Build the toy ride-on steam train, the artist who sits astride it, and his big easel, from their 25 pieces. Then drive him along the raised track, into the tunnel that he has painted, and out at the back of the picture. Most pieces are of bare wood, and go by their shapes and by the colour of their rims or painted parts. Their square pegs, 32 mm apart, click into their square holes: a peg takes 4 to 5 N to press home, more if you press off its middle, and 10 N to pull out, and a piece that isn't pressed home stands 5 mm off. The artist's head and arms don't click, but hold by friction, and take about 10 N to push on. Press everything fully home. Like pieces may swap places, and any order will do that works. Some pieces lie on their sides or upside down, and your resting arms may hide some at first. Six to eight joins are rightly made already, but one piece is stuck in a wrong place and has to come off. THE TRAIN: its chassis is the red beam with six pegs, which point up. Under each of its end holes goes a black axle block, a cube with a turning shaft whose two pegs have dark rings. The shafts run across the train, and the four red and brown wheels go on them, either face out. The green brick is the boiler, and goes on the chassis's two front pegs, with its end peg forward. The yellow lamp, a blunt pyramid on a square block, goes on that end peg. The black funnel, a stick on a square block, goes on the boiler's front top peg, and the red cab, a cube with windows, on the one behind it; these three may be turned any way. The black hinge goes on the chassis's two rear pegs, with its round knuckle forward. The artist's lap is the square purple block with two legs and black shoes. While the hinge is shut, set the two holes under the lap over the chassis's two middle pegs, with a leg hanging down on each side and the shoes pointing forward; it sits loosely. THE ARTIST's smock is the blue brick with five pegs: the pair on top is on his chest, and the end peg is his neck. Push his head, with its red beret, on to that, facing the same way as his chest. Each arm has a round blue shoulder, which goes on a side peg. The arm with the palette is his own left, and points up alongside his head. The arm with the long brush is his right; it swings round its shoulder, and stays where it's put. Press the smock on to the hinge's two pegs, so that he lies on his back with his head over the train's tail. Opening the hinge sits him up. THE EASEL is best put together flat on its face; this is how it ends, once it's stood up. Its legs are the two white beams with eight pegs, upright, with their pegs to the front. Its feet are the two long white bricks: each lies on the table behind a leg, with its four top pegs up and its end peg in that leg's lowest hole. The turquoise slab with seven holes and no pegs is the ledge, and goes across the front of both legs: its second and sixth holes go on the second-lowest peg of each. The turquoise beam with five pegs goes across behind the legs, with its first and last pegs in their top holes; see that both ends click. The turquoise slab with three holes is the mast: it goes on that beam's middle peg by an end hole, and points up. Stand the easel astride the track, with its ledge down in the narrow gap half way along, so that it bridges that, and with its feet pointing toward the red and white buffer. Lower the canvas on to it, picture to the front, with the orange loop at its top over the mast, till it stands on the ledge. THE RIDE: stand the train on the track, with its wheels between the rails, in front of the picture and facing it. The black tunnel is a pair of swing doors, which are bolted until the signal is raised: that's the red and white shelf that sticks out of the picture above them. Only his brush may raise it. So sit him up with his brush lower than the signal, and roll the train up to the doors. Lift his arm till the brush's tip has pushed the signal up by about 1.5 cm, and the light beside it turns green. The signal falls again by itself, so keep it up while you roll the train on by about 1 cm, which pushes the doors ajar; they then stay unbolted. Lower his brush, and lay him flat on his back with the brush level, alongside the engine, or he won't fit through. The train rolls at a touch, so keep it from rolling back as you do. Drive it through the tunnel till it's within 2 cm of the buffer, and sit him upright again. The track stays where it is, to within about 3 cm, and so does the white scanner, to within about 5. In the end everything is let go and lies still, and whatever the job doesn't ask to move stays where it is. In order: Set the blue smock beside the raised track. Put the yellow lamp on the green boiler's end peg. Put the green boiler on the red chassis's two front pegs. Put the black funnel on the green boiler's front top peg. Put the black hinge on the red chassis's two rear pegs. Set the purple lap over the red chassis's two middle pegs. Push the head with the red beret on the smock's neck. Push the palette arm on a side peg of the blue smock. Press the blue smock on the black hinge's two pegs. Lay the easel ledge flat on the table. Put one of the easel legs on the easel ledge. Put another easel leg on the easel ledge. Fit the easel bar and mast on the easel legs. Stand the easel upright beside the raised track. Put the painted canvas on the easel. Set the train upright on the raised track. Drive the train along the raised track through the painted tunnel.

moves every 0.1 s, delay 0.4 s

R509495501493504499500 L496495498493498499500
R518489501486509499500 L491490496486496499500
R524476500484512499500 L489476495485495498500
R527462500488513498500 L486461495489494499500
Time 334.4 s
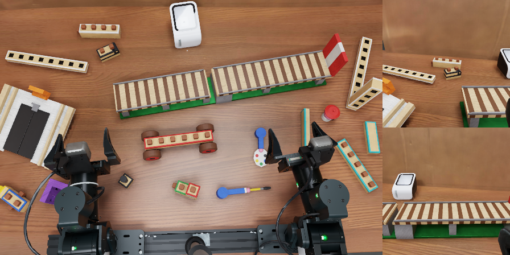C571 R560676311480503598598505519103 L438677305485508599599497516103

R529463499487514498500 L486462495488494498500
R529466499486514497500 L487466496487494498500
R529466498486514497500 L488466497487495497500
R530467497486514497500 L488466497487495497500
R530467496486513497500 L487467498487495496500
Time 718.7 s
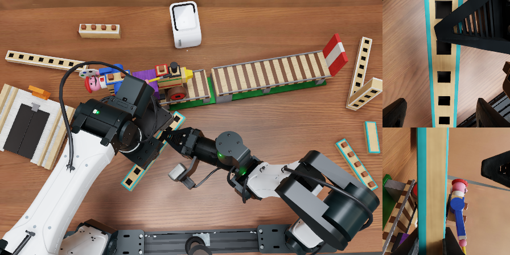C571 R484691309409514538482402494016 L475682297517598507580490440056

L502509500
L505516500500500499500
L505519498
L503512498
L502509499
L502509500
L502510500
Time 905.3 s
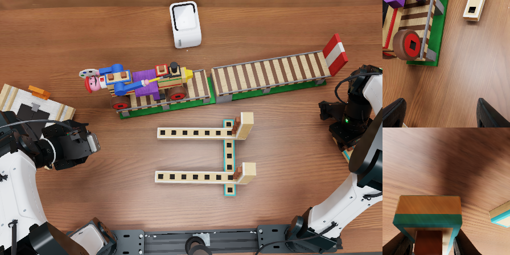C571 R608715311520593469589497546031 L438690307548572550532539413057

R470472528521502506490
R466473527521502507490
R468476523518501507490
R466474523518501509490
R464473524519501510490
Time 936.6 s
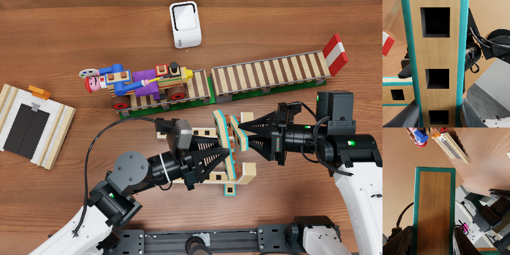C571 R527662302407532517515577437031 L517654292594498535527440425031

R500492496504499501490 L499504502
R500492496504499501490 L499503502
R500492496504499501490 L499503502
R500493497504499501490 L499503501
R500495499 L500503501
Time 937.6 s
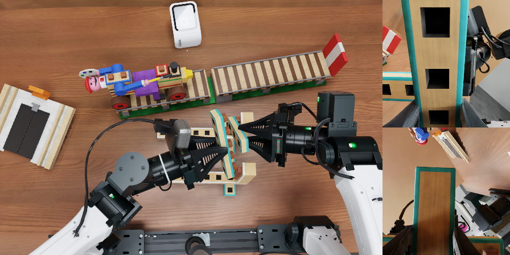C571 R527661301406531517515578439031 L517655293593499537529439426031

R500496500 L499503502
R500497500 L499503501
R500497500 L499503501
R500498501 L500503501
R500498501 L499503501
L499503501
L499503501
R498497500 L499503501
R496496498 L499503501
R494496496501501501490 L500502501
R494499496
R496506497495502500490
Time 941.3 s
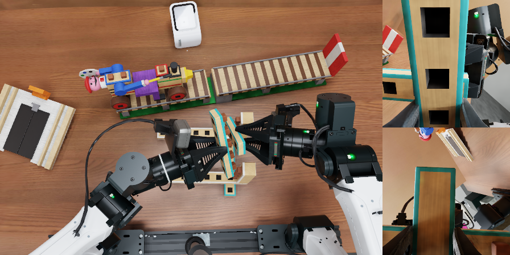C571 R525659299406530518514580441031 L516655293593499538530439427031

R497505502498499501490
R495504501
R494502500
R495500499
R497500499 L500499500
R497499500 L500500499
R497499501 L501500498
R497499502 L501500497500502500490
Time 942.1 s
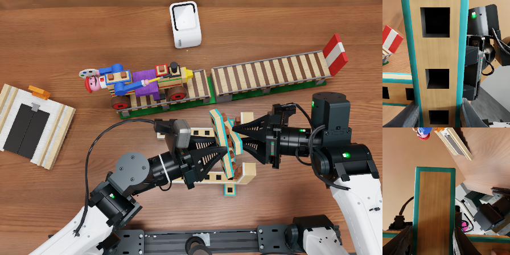C571 R523660300406529516514579440031 L516655293593499538530439427031

R496498502 L501500496
R497498501 L501500495500503500490
R497499500 L502500495500503500490
R497498499 L502500494500504500490
R497498499 L502500494500504500490
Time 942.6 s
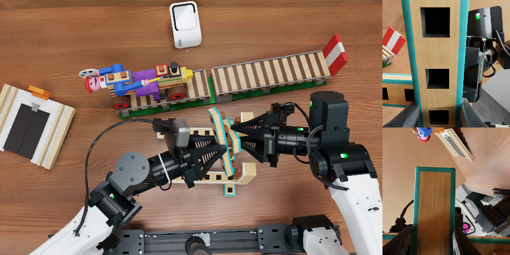C571 R522660301406530518514579440031 L516656294592499540531439427031

R498498499 L502500494500504500490
R498498499 L502500494500504500490
R498498499 L502500494500504500490
R498498499 L502500494500504500490
R498498499 L502500494500504500490
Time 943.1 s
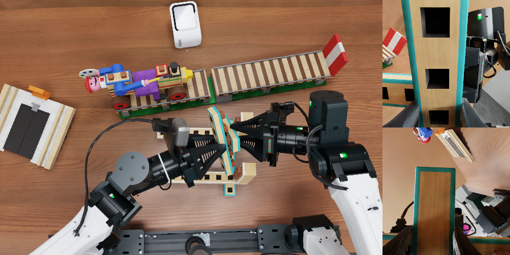C571 R522660301406530518513578439031 L516656294591499541532439428031

R498498499 L502500495500503500490
R498498499 L502500496
R498498499 L502500496
R498497499 L503502494500504500490
R497496499 L504503491500505501490
R497495499502499501490 L505505490499506501490
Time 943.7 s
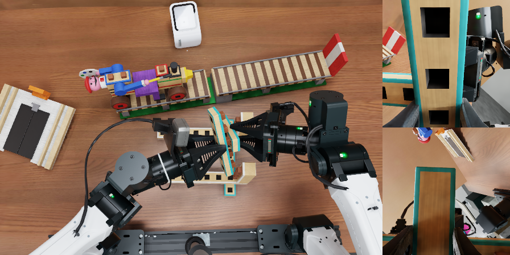C571 R522660301406530518513578439031 L516656294592499540531438428031

R498495500 L506506488499507501490
R498495500 L507508486498508502490
R499494500 L506509487498507502490
R501495502 L506509488498507502490
R501495502 L506509489498506502490
R501494502 L506509489498506502490
R502494503 L506509489498506502490
R502495503 L506509489498506502490
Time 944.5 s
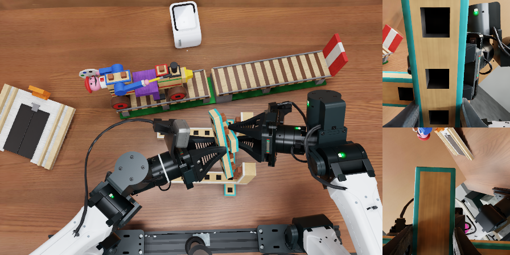C571 R521660301406529516514579440031 L516656293593499538529438427031

R502494503 L506509489498506502490
R502494503 L505509489498506502490
R502494503503502500490 L505508490498506502490
R496493496502494501490 L504504496499502501490
R490493489501487502490 L502499501500499500490
R486488486503482504490 L503498502
R483481484507479507490 L504494502
R483480484505481507490 L505493502503500500490
R484480485502483506490 L504493503504499500490
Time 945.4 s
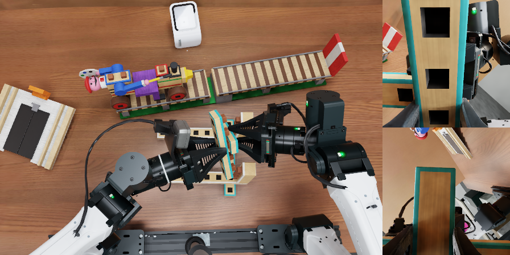C571 R521662300406531513517577438031 L516657292593501537529437428031

R487479485503488508490 L504492502504500500490
R488479484505491510490 L504491501505500500490
R488479482504492510490 L504491500506501500490
R489481480502492510490 L505491499505502500490
R494486488501495507490 L503491499504502499490
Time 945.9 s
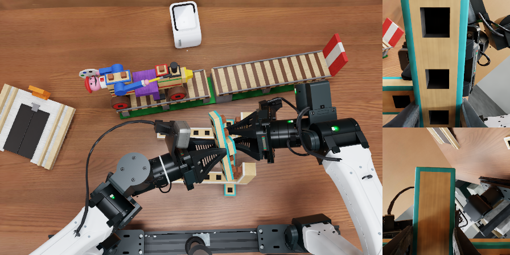C571 R519662300406534501527575440031 L516658293593501538529435430031

R498491494501497504490 L502491499503501499490
R499492495501498503490 L501491499503501499490
R501493499502500502490 L501493500503501499490
R503494503503502501490 L501494501
R505496505503503500490 L500494501
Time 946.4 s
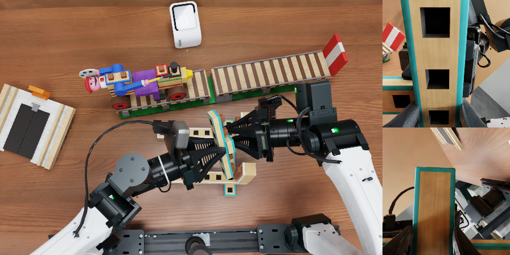C571 R519661300406533503525578443031 L516657293592500539530437428031

R506497507503504499490 L500494501
R507498508503505499490 L499494501503500499490
R507498507503504499490 L499494501
R507498507503504499490 L499494501
R505496505503503499490 L500494500
R503495502502502500490 L500494500
R503495501502501501490 L501495500
R503495501 L501495500
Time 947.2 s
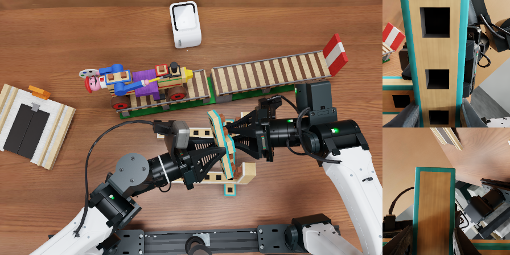C571 R519661300406533503525578443031 L516657293592500539530437428031

R503495502 L501495500
R503495501 L501495500
R503495501 L501495500
R503495501 L500495500
R503495501 L500495500
R502495501 L500495500
R502495501 L500495500
R503495502 L500495500
R503495502 L500495500
R503495502 L500495500
R503495502502501501528 L500495500
R503495502502501501528 L500495500
R503495502502501501523 L500496501
R503495501 L497498507500496500490
R502495501 L496498509499495500490
R502495501 L496498509499495500490
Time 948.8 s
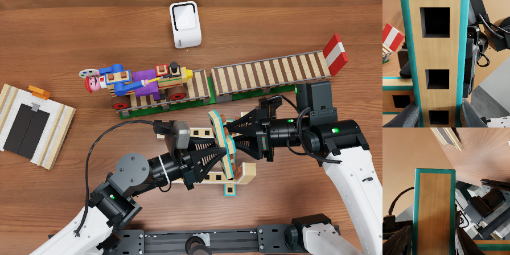C571 R519661300406533503525578443057 L517656291594499535527439426031

R502495501 L496498510499495500490
R502495501 L496498510499494500490
R502495501 L496498511499494500490
R502495501 L496498511499494500490
R502495501 L496498511499494500490
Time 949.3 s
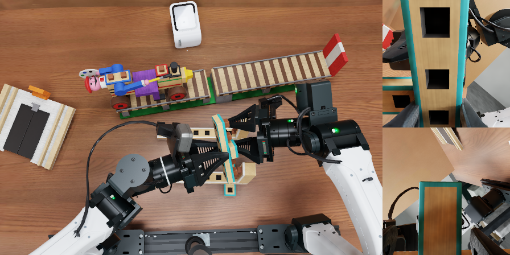C571 R519661300406533503525578443057 L517656290594499533526439425031

R502495501 L496498511499494500490
R502496501 L495498511499494500490
R501496500 L496498511499494500490
R501496500 L496498510499494500490
R500496500 L496498510499494500490
R500497500 L496497510499494500490
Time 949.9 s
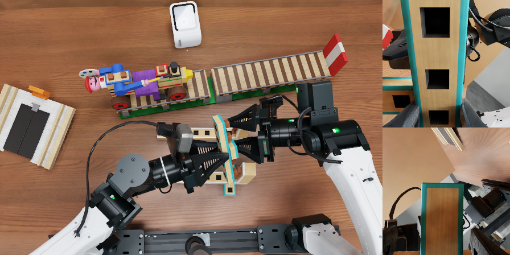C571 R519661301405532504524578443057 L517656290594499533525439425031

R500497500 L496498510499494500490
R500497500 L496497510499494500490
R500497500 L496497510499494499490
R500497500 L496496510499494499490
R500497500 L496497510499494500490
R500498500 L496496510499494499490
R500498501 L496496510499494499490
L496496510499494499490
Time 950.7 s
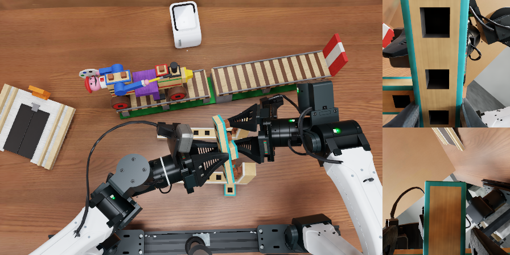C571 R519661300405532504524579443057 L517656290594499533526439425031

L496496510499494499490
L496496510499494499490
L496496510499494499490
L496496509500495499490
L497496507500496499490
L498496504
L499496504
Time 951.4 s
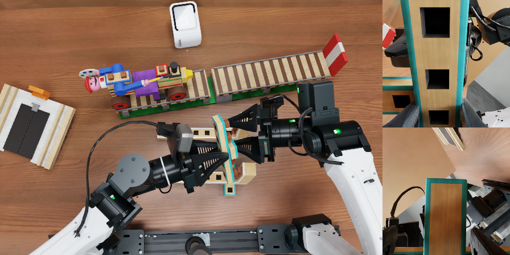C571 R519660300405532504524579443057 L517657291594500534527439425031

L499496503
L499496503
L499496502
R509498499 L488504505495496505490
R517495498499500499500 L478511508490492510490
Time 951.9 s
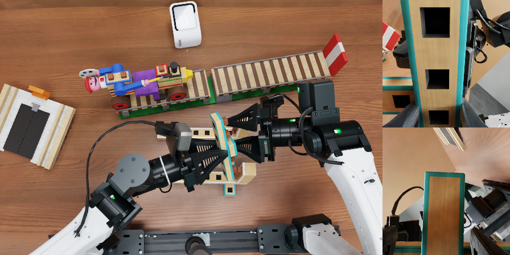C571 R519660301405532504524579444057 L517657292593500536528439426031

R521493499 L475512514489490511490
R521491501506497501500 L480511518490489511490
R513495502509496501500 L485513521490489513490
R505498505512495501500 L486516522490490514490
R501500502509496501500 L485518523490490515490
R500501501504498501500 L484520522490490515490
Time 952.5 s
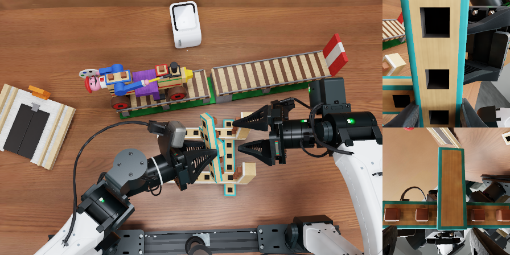C571 R526658299406534503524572435057 L510664294588520542544433440031

L484520520490491516490
L484520519490491516490
L483521518490492517490
L482521517490493517490
R500502500 L480521515489493517490
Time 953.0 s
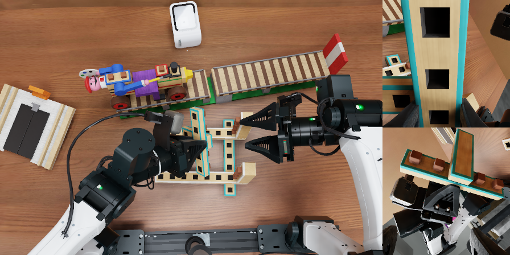C571 R528657300406533503526579444057 L505674300575548545565435461031

R500502500 L480521514489494517490
L479521512489495518490
L479522511489495518490
L478521509488496518490
L477521508488497518490
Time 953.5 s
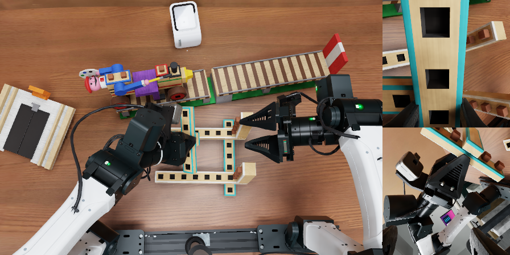C571 R528657300406533503526579444057 L498685304557573537582447480031

L476521506488497518490
L476521505487498518490
L475522502486498518490
L475521502487499517490
L481515502491500513490
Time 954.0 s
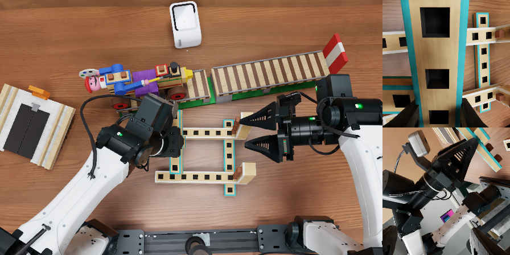C571 R528657300406533503525579444057 L490695305535591522594466493031

L487515503496500508490
L492515502498500504490
L492517499498500503490
L492520497497499503490
L491521494496499504490
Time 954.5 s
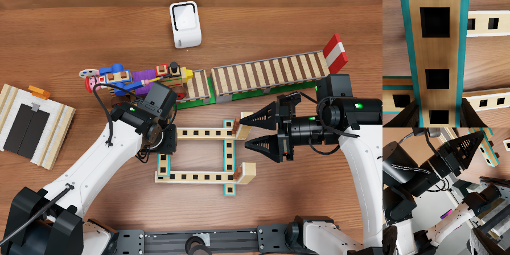C571 R528657300406533503525579444057 L483702305517598506599483498031

L490522492495499504490
L491522492495499504490
L491522491495499504490
L490521491495499504490
L490517491496499504490
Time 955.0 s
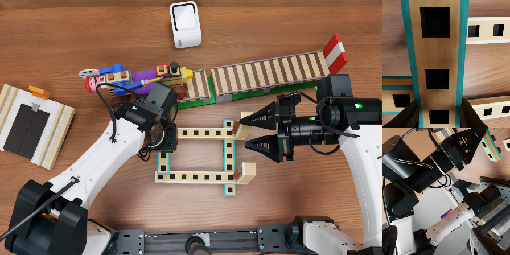C571 R528657300406533503525579444057 L484705307517598507599483498031

L491514492496499503490
L492513492496499503490
L492512492496499503490
L492512492496499503490
L492512492496499503490
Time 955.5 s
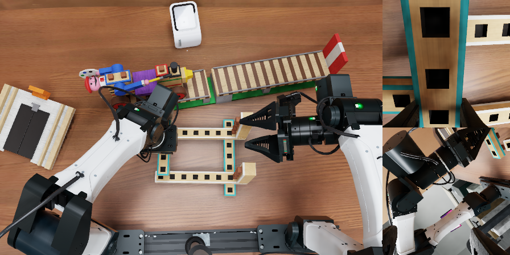C571 R528657300406533503525579444057 L483707306516599507599484498031

L492512492496499503490
L492512492496499503490
L493510494497499502490
L495506497
L498502499
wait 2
L499501499
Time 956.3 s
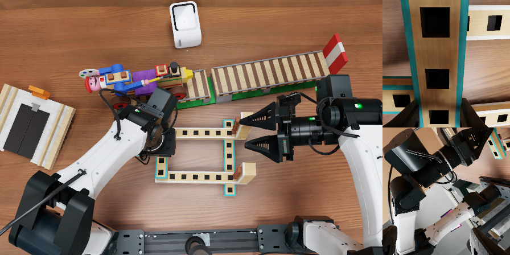C571 R528657300406533503525579444057 L481710305514599504599486499031

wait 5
L499506501
L499511502
L498513500
L498511498
L499509498
